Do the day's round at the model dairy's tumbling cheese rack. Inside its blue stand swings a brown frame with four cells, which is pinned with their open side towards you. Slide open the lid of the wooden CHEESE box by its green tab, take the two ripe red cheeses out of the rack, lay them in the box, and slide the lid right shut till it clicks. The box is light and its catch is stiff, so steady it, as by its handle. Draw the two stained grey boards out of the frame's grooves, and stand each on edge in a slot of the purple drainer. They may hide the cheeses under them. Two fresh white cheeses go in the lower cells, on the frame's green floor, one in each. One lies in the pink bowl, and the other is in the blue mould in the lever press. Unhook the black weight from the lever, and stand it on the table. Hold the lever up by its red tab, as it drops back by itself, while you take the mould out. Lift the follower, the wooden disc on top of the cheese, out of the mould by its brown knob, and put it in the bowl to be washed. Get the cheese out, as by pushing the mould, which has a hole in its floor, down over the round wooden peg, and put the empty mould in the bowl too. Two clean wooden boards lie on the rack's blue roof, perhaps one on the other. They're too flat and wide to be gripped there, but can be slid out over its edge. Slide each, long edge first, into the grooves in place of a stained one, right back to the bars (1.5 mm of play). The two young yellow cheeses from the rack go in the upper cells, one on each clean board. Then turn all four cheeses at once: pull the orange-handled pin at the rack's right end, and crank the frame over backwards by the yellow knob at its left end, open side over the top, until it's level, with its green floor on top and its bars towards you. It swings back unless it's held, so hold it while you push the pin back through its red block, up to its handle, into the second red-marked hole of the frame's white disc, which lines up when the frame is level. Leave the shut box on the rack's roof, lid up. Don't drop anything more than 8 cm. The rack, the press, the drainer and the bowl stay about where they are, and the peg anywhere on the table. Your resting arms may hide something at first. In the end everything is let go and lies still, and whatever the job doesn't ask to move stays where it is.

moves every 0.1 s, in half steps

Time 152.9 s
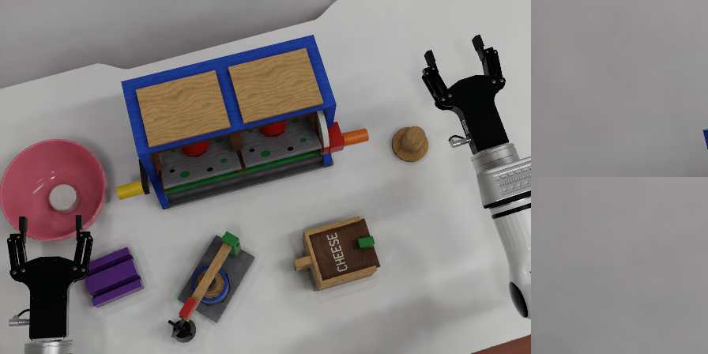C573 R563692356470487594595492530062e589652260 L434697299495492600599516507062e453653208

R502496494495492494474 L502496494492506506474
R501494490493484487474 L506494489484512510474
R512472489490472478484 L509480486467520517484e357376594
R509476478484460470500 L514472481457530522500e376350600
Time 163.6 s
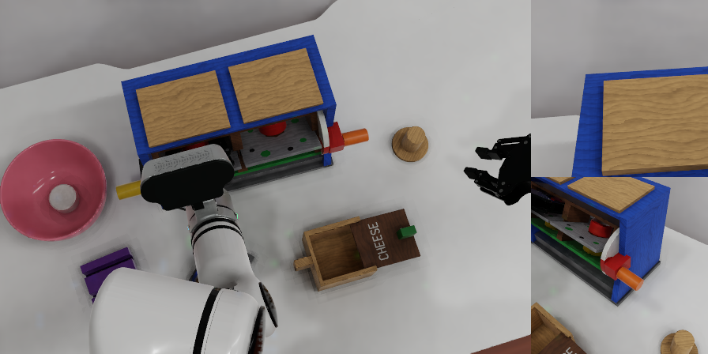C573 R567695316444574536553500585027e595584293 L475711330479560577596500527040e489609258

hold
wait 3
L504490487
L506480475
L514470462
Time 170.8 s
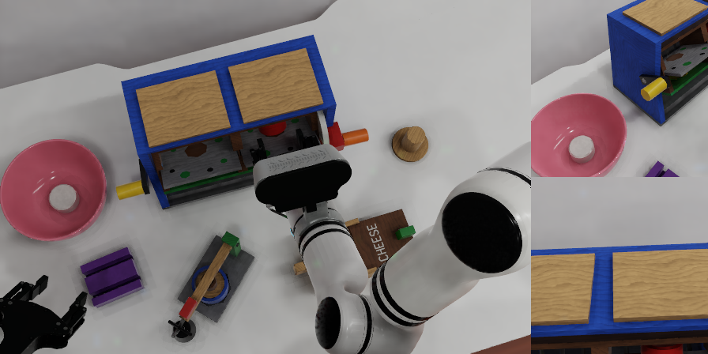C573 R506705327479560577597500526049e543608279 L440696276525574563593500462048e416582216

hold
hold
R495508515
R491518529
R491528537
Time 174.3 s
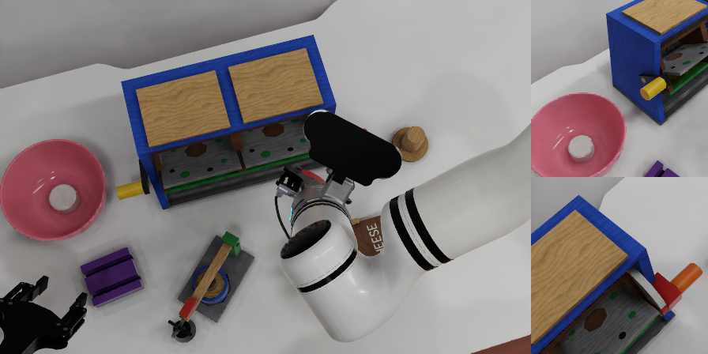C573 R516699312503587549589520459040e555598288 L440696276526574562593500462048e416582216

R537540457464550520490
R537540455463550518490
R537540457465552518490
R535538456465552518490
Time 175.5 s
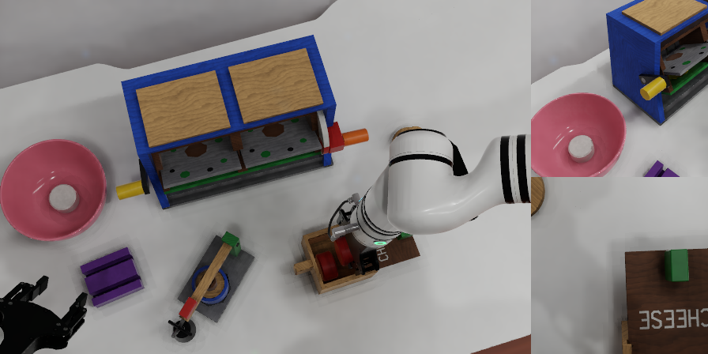C573 R530725293493600498530500405040e583617291 L440696276526574562593500462048e416582216

R497524495
R497512497500498500514
R497504497500500500508
R497500497499500502505
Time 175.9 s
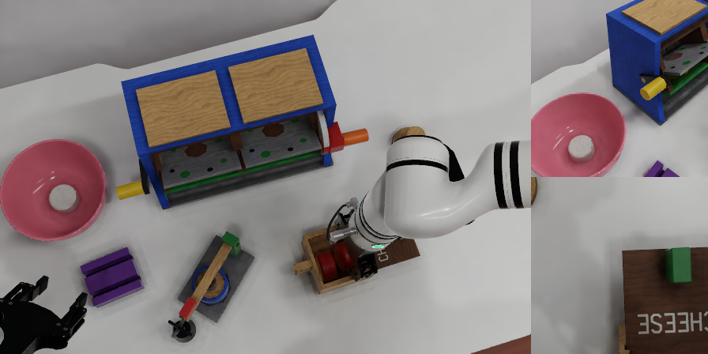C573 R530727293493600498530500405048e583619291 L440696276526574562593500462048e416582216

hold
hold
hold
hold
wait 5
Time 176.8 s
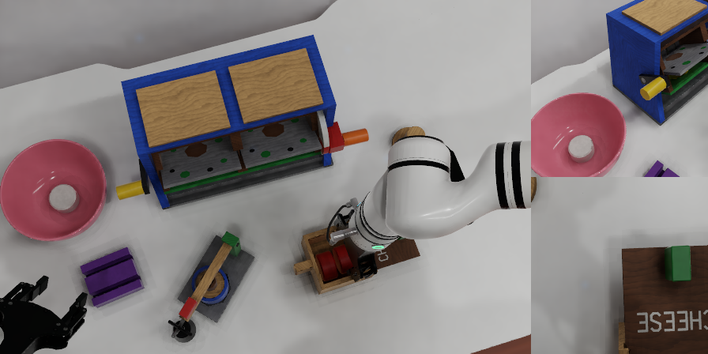C573 R530727292492600498530500405048e583619291 L440696276526574562593500462048e416582216

R500480500 L521504498497506503489
R500460500 L543508497494514506489
R522446509498500506460 L586512500488526511493
R545438516496500511460 L614516498483534515500
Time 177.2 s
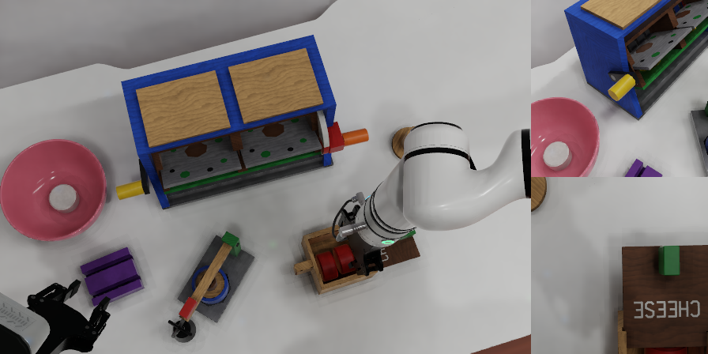C573 R532718293489599496532500405024e590614291 L451698275527580554586505449037e420580223

R587452531493502521466 L634516500481536515500
R608466538490504531486 L632522500480538517500
R616500537487510527500 L634530508480540517500
R598526529488510526500 L630536514479542519500
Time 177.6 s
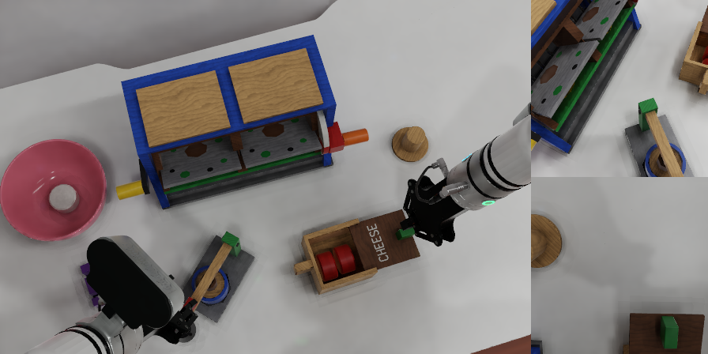C573 R550713300468594490535502406000e615611284 L477704276528590534568506427037e440577246

R565546514490510518500 L623546522481542519500
R539554504493508510500 L619552529481540519500
R514542496493504508500 L608552530482538517500
R508528496494504506500 L597550526484534516500
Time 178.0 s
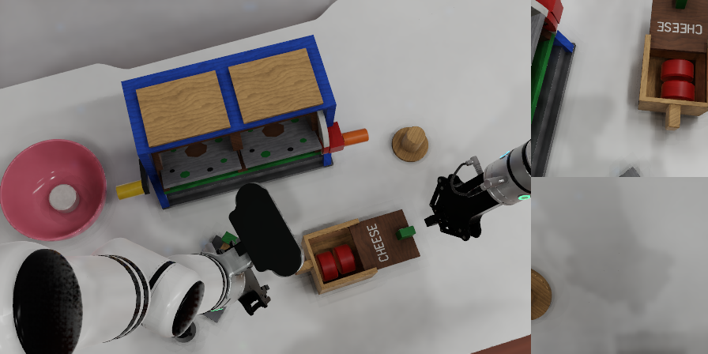C573 R558722302461591488532501405000e621618278 L500713284522596516545504411037e467582259

R501514496 L578542520488526513500
R497506495 L567534513489522509500
R497502495 L544526507491516508500
L531518501492510504500
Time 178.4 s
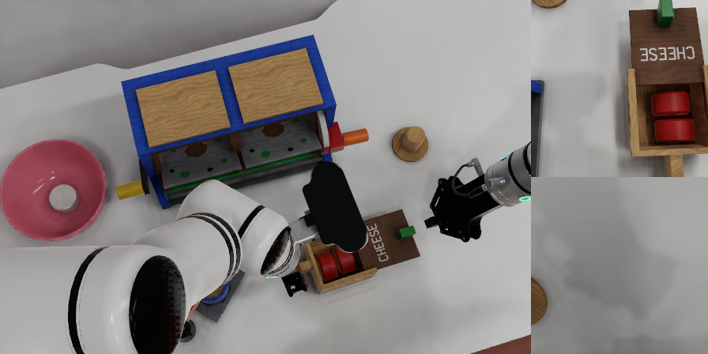C573 R558723302460591488531501405000e621619278 L511719287517598507532501405037e477591260

L516510497495504503500e504522501
L508506496
L500504494
L502502494
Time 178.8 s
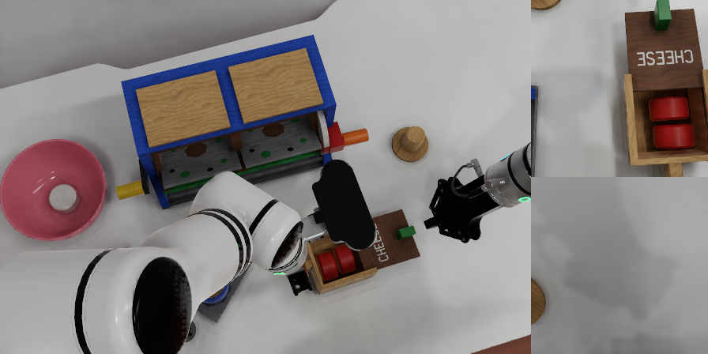C573 R558723302460591487531500405000e621620278 L512720287516599505531500405037e478594261

L504502495
L503502497
hold
hold
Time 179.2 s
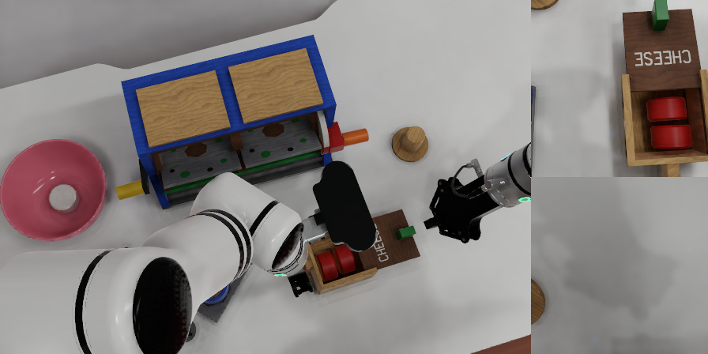C573 R558723302460591487531500405000e620620278 L512720287516599505531500405037e478594261

hold
R494506498 L502512501
R489512496 L504524501
R487512496 L504534499
R488510498 L504540499
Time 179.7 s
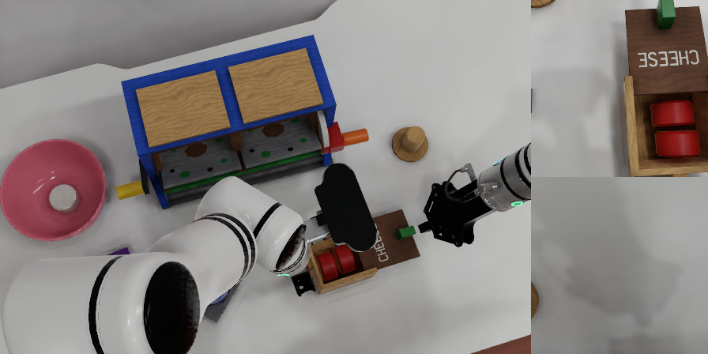C573 R556725301460591487531500405000e619621278 L514725288517598505532500405037e479599260

R494506500 L501532496
L499520496
L498510499500502500463
L498504499502502501463
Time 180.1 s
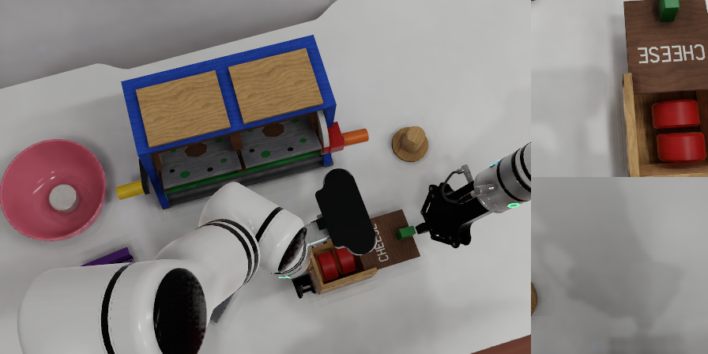C573 R556726300460591487531500405000e619622278 L514729288517598505531500405018e479603260

L498500499500500500477
L498500499500500500489
L498500499500500500489
L498500499500500500489
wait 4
R487498496
R475498492
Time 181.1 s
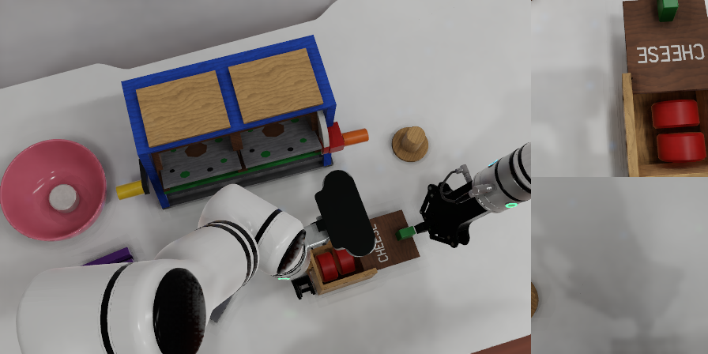C573 R555726300460591487530500405000e618621278 L514729287517598505531500405012e479603260

R462496488
R461496486
R452492485
R454494486
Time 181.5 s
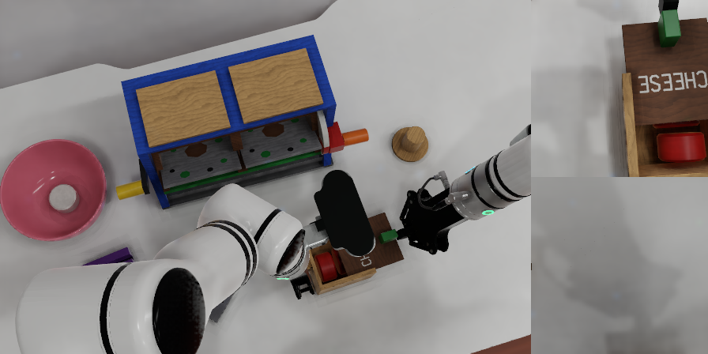C573 R547725298460591487530500405000e616621280 L513729287517598505531500405012e479603260

R458496487
R461496486
R464496487
R469496490
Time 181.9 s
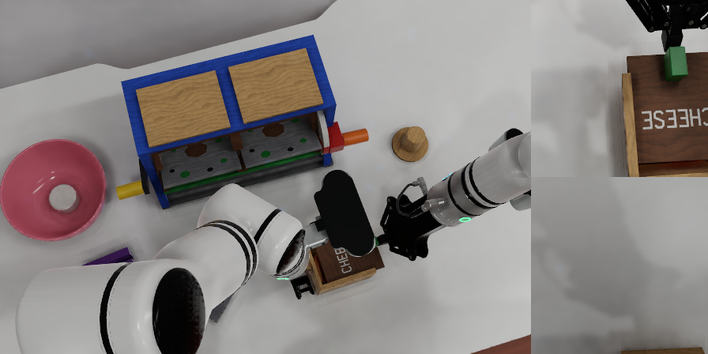C573 R541725296461591488530500405000e612622282 L513729287517598505531500405012e479603260

R479496493
R487496494
R495498496
R495498496
R495498496
R495498496
R495498496
R497498497
R497498497
R497498497
R516486503
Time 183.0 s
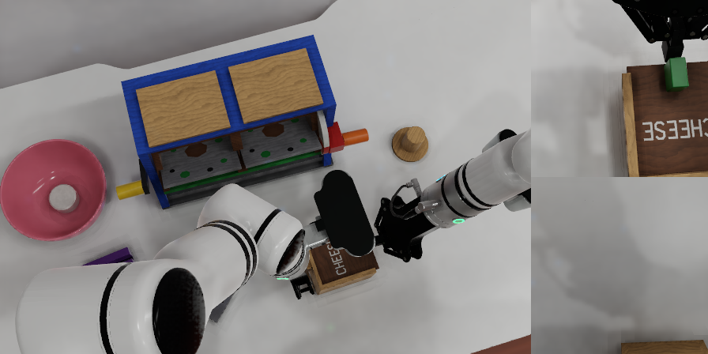C573 R539724296460591487531500405000e612621282 L513729287517598505531500405012e479603260

R533474508
R543470518511486497500 L502500501500500500519
R543470522523472493500 L500500500500500500519
R535472523532460493500 L496484499499500502515
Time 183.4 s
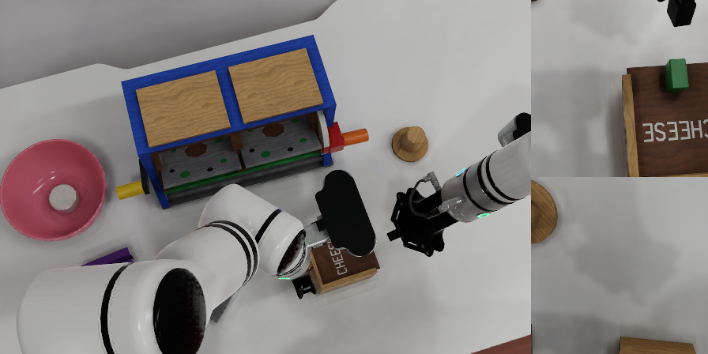C573 R545718297462592491545510411000e617615282 L514728287517598505531500405028e479601260

R533476527538452493500 L492466498
R533478527538450493500 L475444513513502500500
R531478529538450493500 L461432523523504499500
R531478529540452494500 L438428543542510501500
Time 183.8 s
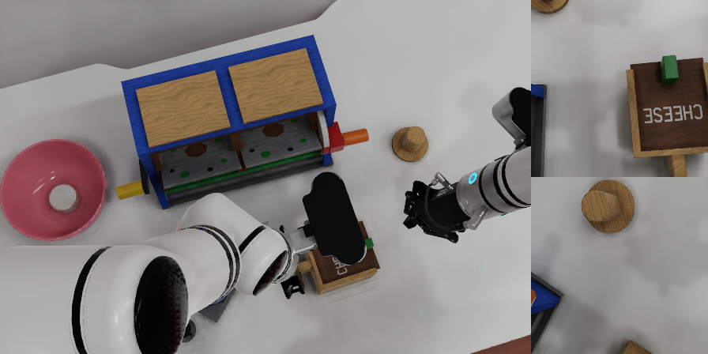C573 R549713301466594503574528440000e620609282 L508718289518597516530511405030e479590260

R531478527540450494500 L430428558556512501500
R532480525538450493500 L426426554558514502500
R531478527538452493500 L430428556559514500500
R532478525538452493500 L428440551559512500500
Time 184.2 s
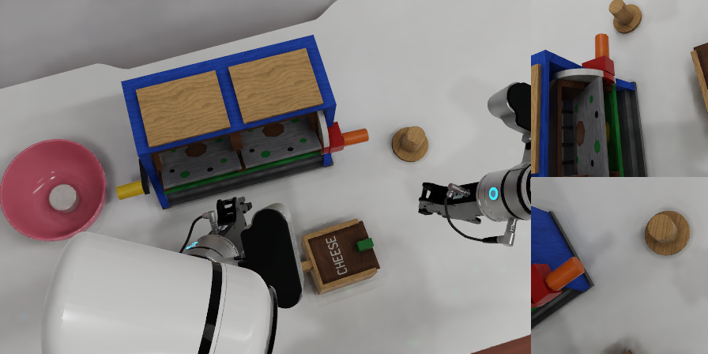C573 R553708305466592516591537481000e625603279 L493703302522581554520551416030e489585258

R534478525538452493500 L428454542557510499500e470584516
R532478525538452493500 L437484533549508499500e445604514
R532478525538452493500 L446506525542508499500
R533480523537452495500 L459524518534506498500
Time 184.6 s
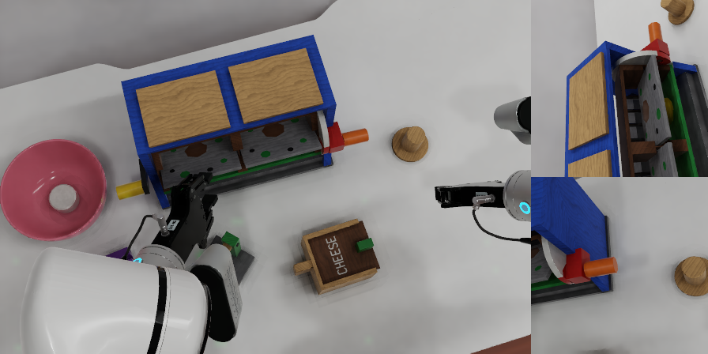C573 R558703309460587528591533526000e631598274 L482699310527557578515577438030e479604260

R533480523537452495500 L467536513528504498500
R533478521538452493500 L479532506519504500500
R533478523538452493500 L484524503513502500500e453540483
R535482523536456492500 L492510504e461512492
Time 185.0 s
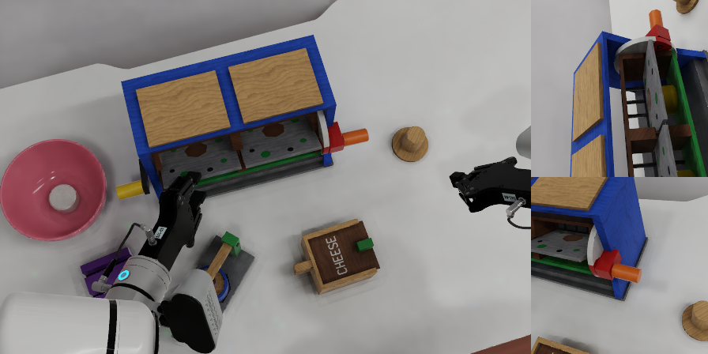C573 R562699312451580534574518565000e636594268 L478704312530546584513585449030e470618256

R533482521533460494500 L490504499
R529486515526468496500 L496500501
R525490514521474494500
R519494512514480494500
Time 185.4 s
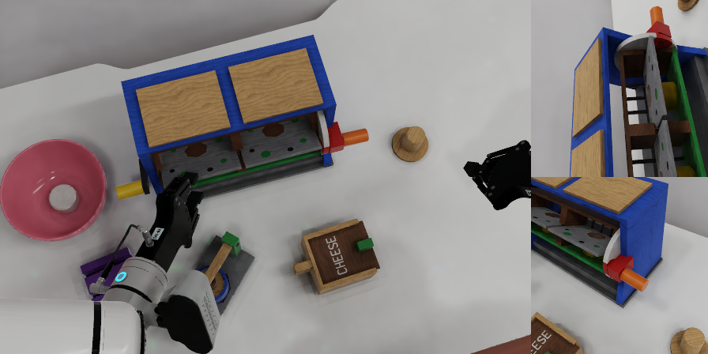C573 R565696314444575535557504582000e638592265 L478704312529545584514585449030e468618256

R517496512511486497500 Le483492501
R512496510507494498500 Le483492501
R511502506 L496500501
R509502505
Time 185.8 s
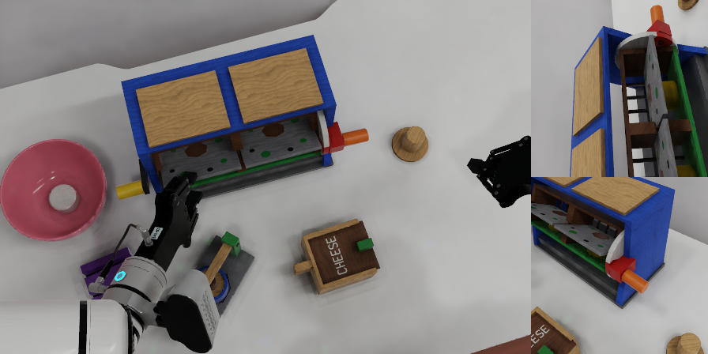C573 R566695315443574535553501585000e638591264 L477704312529546584514585449030e466618256

R509500505
R509500505
R509502505
R508502502
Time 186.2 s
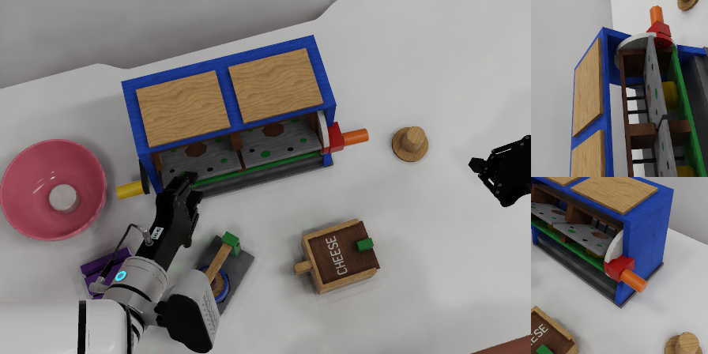C573 R566695316443574536553500585000e638591264 L477704312529546584514585449030e466617256

R506500502
hold
hold
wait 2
L503506509
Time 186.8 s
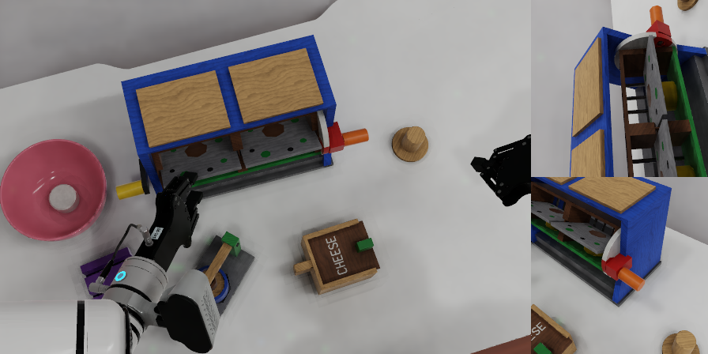C573 R567695316444574536553500585000e638591264 L477704312529546584514585449030e466618256

L506512521
L510516528
L511520531
L510514522
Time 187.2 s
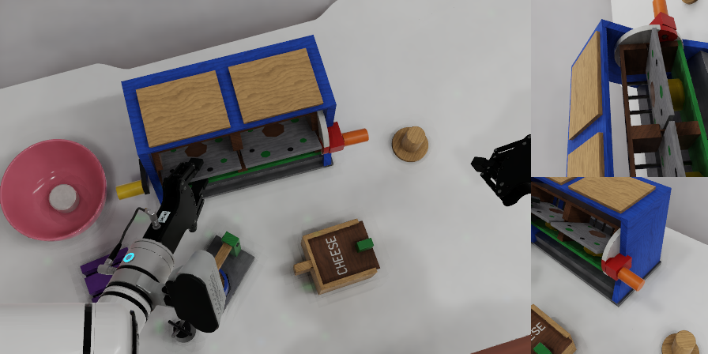C573 R567695316444574536553500585000e638591264 L479707318529546584513585449030e467619255

L508510513e490498499
L505506506498498499471e487496500
L497500503498498499471
L497498501500500500483
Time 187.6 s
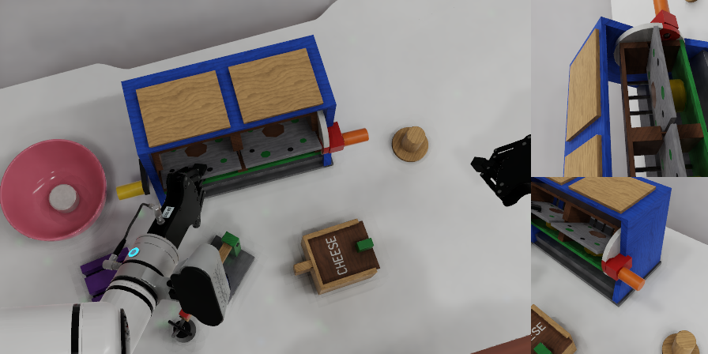C573 R567695316444574536553500585000e638591264 L480708319529546584514585449005e465618255

hold
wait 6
L505490485
L509480471
L513474460
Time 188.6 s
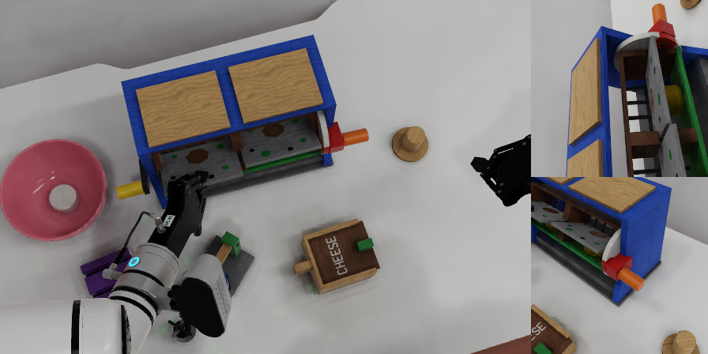C573 R567695316444574536553500585000e638591264 L481706315529546584514585449005e466617256

L514470454
L514464456
L513460460
L495462455487498496496e486450512
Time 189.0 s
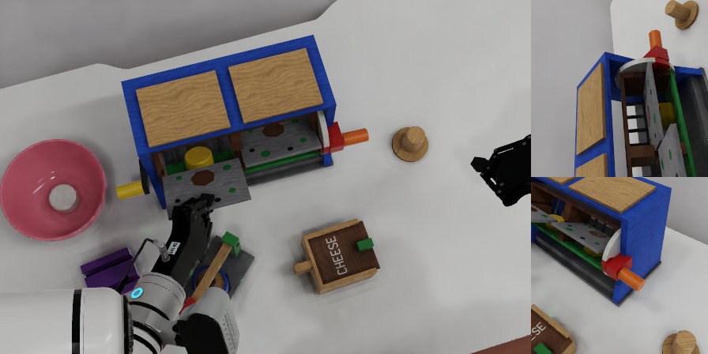C573 R567695316444574536553500585000e638591264 L483699305529548583514583446005e466611257

L481464448474494490496e477424514
L450482451461492486496
L431504453448492484496
L408520467448492486496
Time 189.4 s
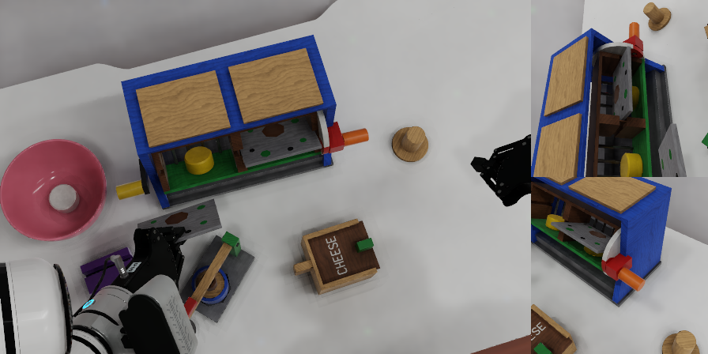C573 R567695316444574536553500585000e638591264 L473698294533568565528559424005e459596258

L404532478448494484496
L398540483452496487496
L403540482455498490496
L419538483461500490496
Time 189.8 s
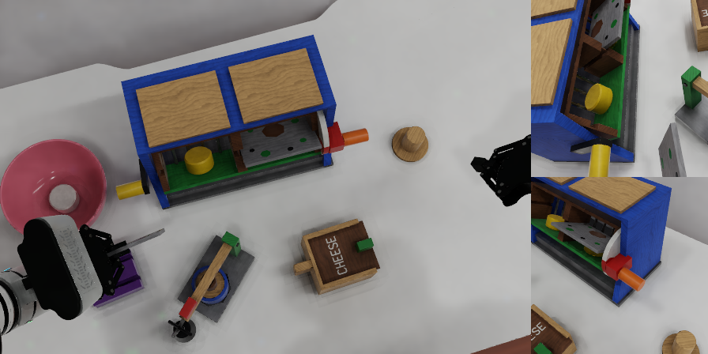C573 R567695316444574536553500585000e638591264 L453706291539583540539524411005e451593255

L435534486469502492496
L463534484479502493496
L479534487487502496496
L492530491492500498496
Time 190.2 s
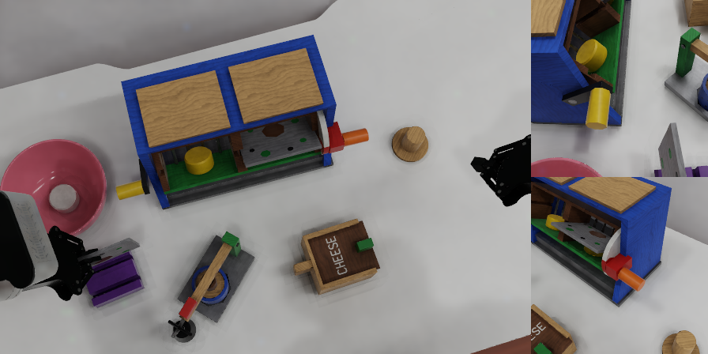C573 R567695316444574536553500585000e638591264 L445712289542586528540510409005e445602253

L499526496
L503516497
L501506498
hold
